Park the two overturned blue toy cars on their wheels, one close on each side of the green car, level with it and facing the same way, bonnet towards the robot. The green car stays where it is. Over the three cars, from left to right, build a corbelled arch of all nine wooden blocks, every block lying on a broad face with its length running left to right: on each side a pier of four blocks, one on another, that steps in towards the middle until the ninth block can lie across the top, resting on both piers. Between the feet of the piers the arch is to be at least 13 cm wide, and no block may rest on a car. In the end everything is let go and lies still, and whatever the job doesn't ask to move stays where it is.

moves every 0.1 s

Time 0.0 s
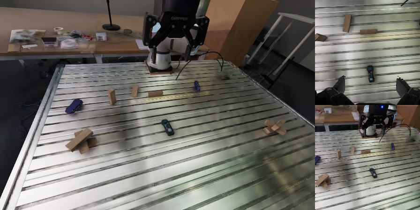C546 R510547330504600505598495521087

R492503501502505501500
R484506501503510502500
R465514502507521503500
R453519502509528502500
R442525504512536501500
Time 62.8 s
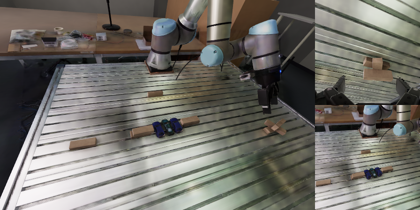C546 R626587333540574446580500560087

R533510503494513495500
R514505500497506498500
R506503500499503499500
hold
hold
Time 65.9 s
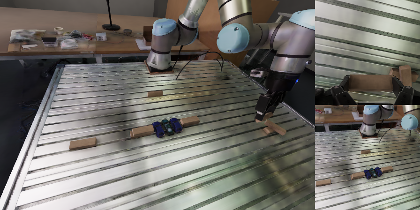C546 R610587323516594470588501548075

R425496494530505515490
R426496494530505515490
R426497494530505514490
R425498494531505514490
R425500495532505514490
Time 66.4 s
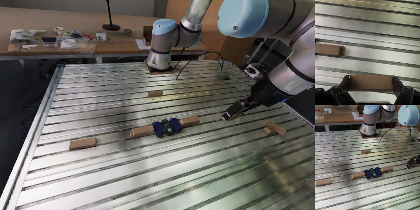C546 R576586321492598519591500540075

R426501495532505514490
R429505495531505512490
R432509494529505511490
R449510496522504508490
R465509497515502506490
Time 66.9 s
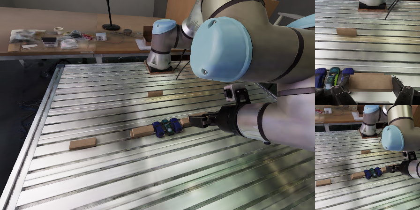C546 R544589319478575563594500533075

R484505498506501502490
R493503498
hold
hold
hold
R498503506
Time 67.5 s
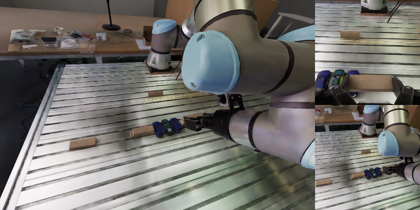C546 R540590319477571567595500532075

R496507513501500500490
R495514517
R495519516
R497518510
R498513505
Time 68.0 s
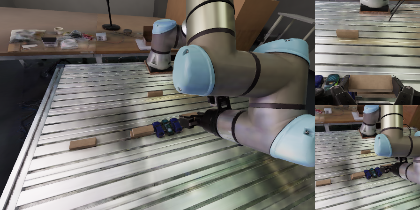C546 R539597325477570567595500532074

R499508501
R499507501
R499504500500500501514
R499502500500500501513
R500501500500500501513
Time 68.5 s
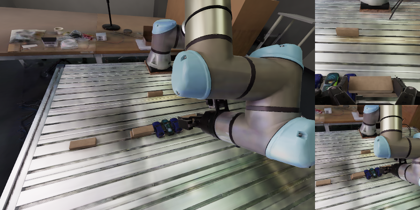C546 R538599325477570567595500532079

R500501500500500500508
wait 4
R499492502
R497483503
R482476518
R467476530500501500500
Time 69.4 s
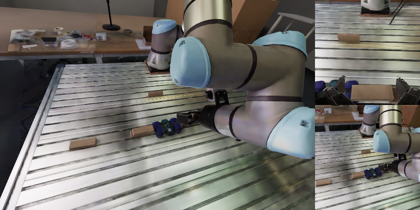C546 R535593329477570568595500532087

R453488544
R450499547499502500500
R450510548499502500500
R453512544499503500500
R465513532
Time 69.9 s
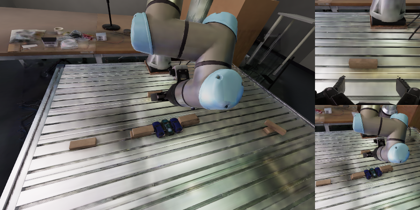C546 R513595350479570568596500529087

R476510522
R489505509
R495501503
hold
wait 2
R498506505
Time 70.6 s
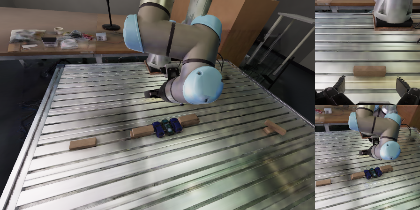C546 R509597354480570568596500529087

R496512512
R494520520
R493522522
R495519518
R496513513
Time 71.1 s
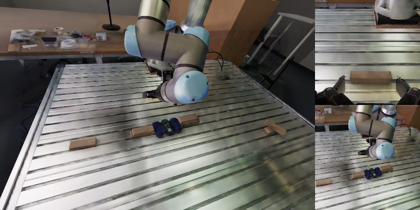C546 R507604361480571568596500529087

R498508507
R498506506
R499503503
R500501502
hold
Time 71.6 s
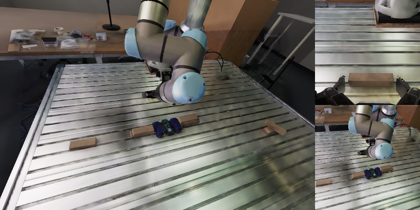C546 R506607363480571568596500529087

hold
R500500500500500500460
R500500500500501500460
R500500500500501500460
R500499500500500500460
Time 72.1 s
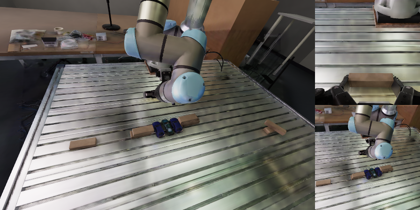C546 R506607364480571568596500528074

R500492500500500499460
R500484499499500499460
R498467488490500497490
R495456478481499495490
R492458462467499490490
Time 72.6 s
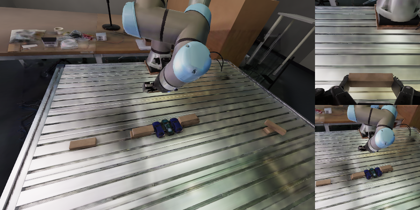C546 R505596360482578560596500528074

R491470454459499488490
R490483447453499486490
R490489447453499486490
R490496446453499485490
R490497445453499485490
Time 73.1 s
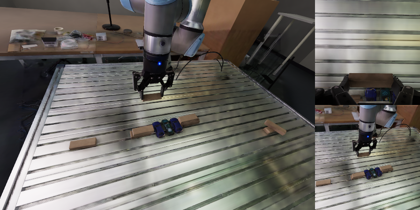C546 R501588334504599486595500530074

R490502448455499485490
R490504452457499486490
R493507466469499490490
R496507477479499493490
R498504489491499497490
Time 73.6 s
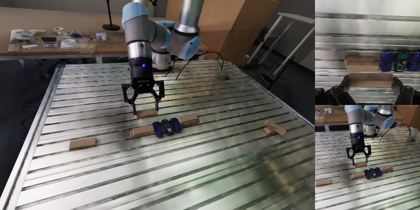C546 R497590317521576439595500532074

R499502496496500498490
hold
hold
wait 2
R502504493
R504508486501500501490
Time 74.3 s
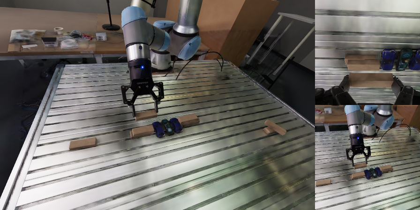C546 R498591315521575437595500531074

R506516482
R505519483
R504519489
R502514493
R501509498
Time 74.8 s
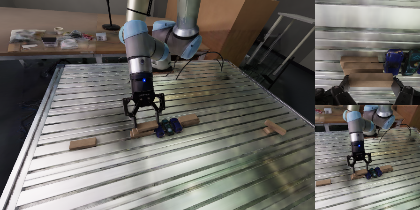C546 R499598310521576438595500532074

R500506499
R500503500500501500514
R501502500500501500513
R501502500500500500513
R501502500500499500508
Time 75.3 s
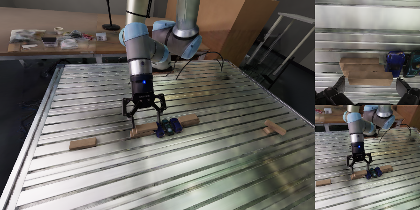C546 R499599309520575437595500531087

hold
hold
hold
R497491499501503500500
R495482499502505500500
R478475494509519502460
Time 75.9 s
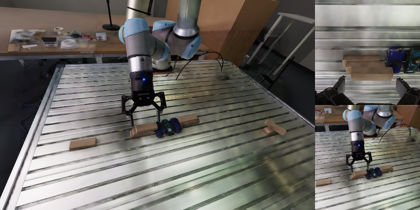C546 R498596309518576438596500528087

R464477490514531502460
R451485486519544501460
R448494486520546499474
R447502485521548495489
R447505486520548492500
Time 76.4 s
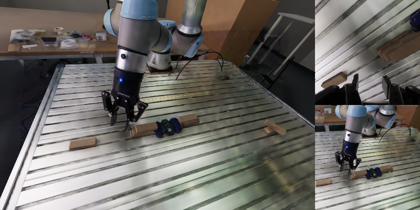C546 R475591303485593466591500459044

R448509486518548488500
R449510487517548487500
R451512487513546485500
R453514487511544484500
R465513490506533487500
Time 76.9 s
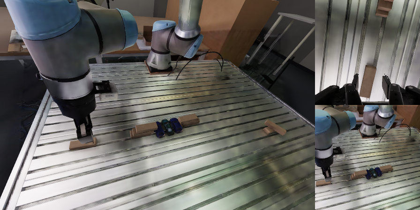C546 R455596297492600496545500411044

R476511493504523490500
R490505498501510496500
R495502499501504498500
hold
hold
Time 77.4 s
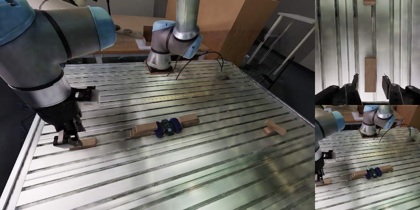C546 R448598296500600501526501403044

hold
hold
R500507499
R500513499
R501518500
R501519501
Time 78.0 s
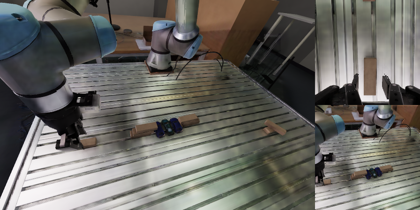C546 R448603295500600501526500403044

R501516501
R501513500
R501508500
R501506500
R500503501
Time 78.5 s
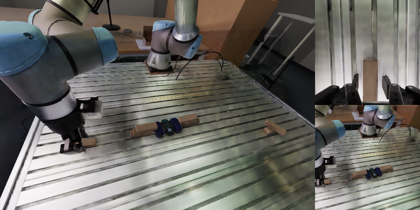C546 R448607295500600501526500403044

R501502501
hold
hold
R500500501500500500460
R500500501500500500460
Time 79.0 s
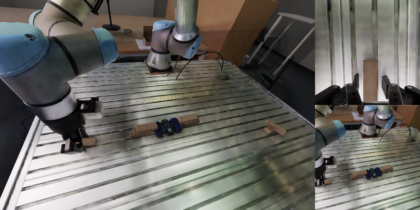C546 R448607295500600501526501403035

R500499500500500500460
R500498500500500500473
R500490500500500500475
R501483500499500500475
R508464501499500501475
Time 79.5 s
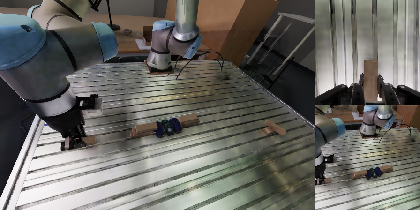C546 R449605296500600501526501403024

R516450502
R536448506
R550456507500498500490
R565473510
R568482511500497500490
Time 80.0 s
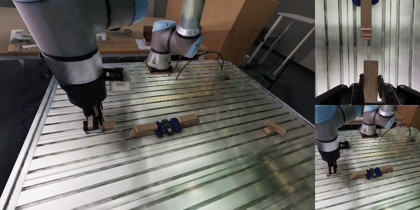C546 R469585299500600500528500404024

R571493512
R571495512500498500490
R568502511500498501490
R564505511
R547508508500498500490
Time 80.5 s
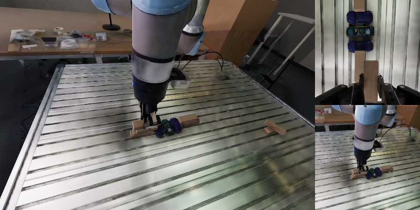C546 R499585304499600500531501405024

R532508506
R514505502
R507503501
hold
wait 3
R498504507
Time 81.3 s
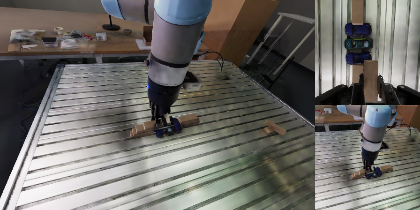C546 R505587305500600500532501405024

R496508514
R494514519
R494517517
R495517512
R497514506
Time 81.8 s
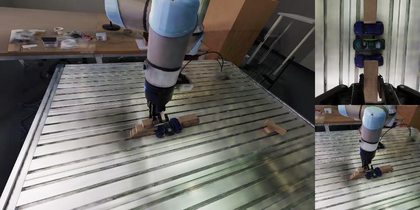C546 R503593312500600500532500405024

R498509502
R499506501
R499503501500500500520
R499502501500500500520
R499501500500500500520
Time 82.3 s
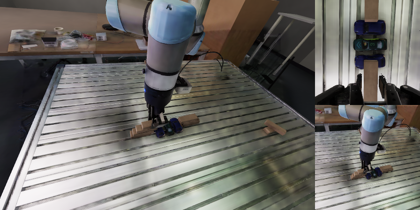C546 R503595312500600500532500405038

R499500500500500500512
hold
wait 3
R502491500
R503482500500501500500
R522471501499506500500
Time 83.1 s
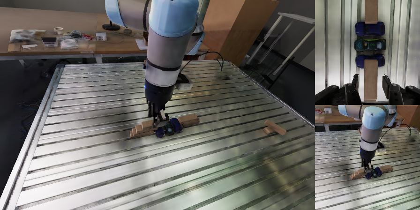C546 R504591312500600500531501405044

R540467503499510500500
R561476505500515500500
R568489506500517500500
R574500507500518500500
R574503507500517500500
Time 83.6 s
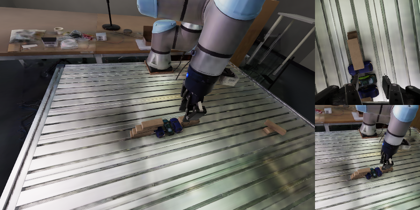C546 R532584315500600500507500400044

R574504507500517500500
R574505506500518500500
R574504506500518500500
R574504506500518500500
R574504507500518500500
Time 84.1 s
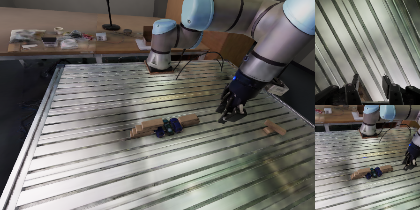C546 R566586318500600500478500402044

R574505507500518500500
R574505507500518500500
R574505507500518500500
R574505508500518500500
R574505508500518500500
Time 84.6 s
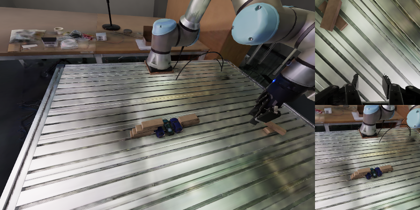C546 R599588320500600500451500413044

R573506508500518500500
R573508507500518500500
R570512507500517500500
R567515507500516500500
R549514506500511500500
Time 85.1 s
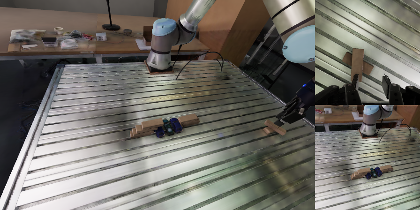C546 R631592323500600499429499429044

R534512505501508500500
R515507503501503500500
R507504502
hold
hold
R501507501
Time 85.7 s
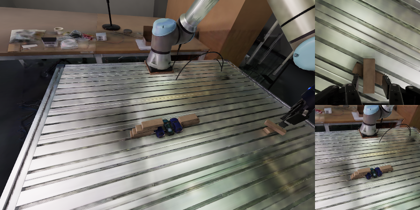C546 R637594324500600500426500433044

R501513501500501500500
R500519501
R500520502
R500516502
R500512501
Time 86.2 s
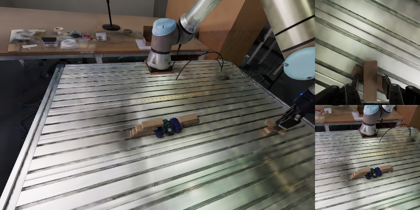C546 R637601324500600500426500433044

R500508500
R500507501
R499504501
R499502501
hold
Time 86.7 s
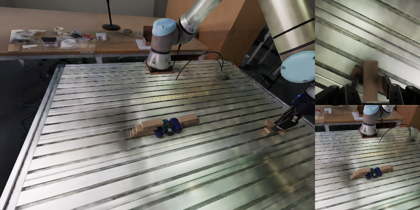C546 R637603324500600500426500433044

hold
hold
R500500500500500500460
R500500500500500500460
R500499500500500500460
R500499500500500500473
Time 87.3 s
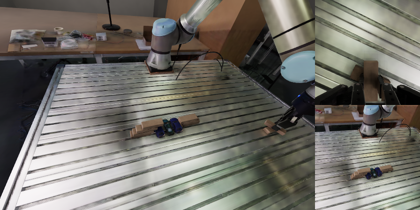C546 R637603324500600500426500433024

R499491500500500500476
R497484500500499500476
R483470498499494500476
R468462495499489500490
R448465494500483500490
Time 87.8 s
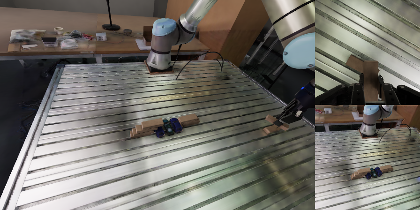C546 R631594324500600500430500428024

R438476493500480500490
R431486493500478500490
R431489493499477499490
R430491493500477500490
R430491493500477500490
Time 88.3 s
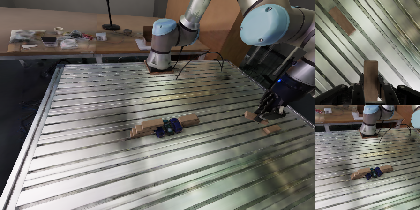C546 R598587321500600500462500407024

R430491493500477500490
R430491493500477500490
R430491493500477500490
R431492493500477500490
R430495493499477500490
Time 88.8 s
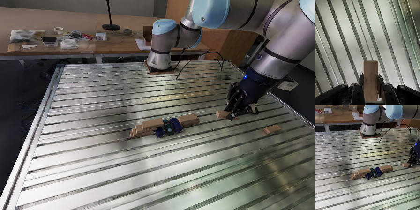C546 R569584319500600501495501400024

R430497493499477500490
R433503493499478500490
R437507494500479500490
R454509496500485500490
R468507497500490500490
